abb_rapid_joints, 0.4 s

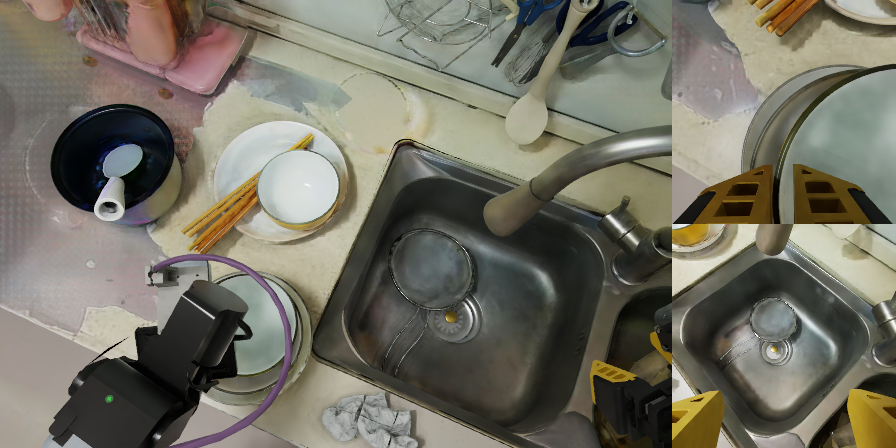R joints -59 56 60 -90 -46 -84, 166 -276 224, 64 32 -70, 45 -89 0, 63. L joints -28 47 36 -55 -20 -33, 189 192 111, 49 11 -86, 16 -99 -4, 7. Camera 69 22 809, 35 1 -94, 6 -100 1
T_ROB_R: MoveAbsJ [-58.5,55.5,59.7,-89.9,-45.5,-83.7], vmax, fine, tool0;
T_ROB_R: g_MoveTo 63.3;
T_ROB_L: MoveAbsJ [-28.3,47.4,35.6,-54.7,-19.7,-32.7], vmax, fine, tool0;
T_ROB_L: g_MoveTo 6.9;

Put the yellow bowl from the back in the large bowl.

T_ROB_R: g_MoveTo 63.8;
T_ROB_L: MoveAbsJ [-28.3,47.3,33.3,-54.1,-18.8,-31.9], vmax, fine, tool0;
T_ROB_L: g_MoveTo 0.0;
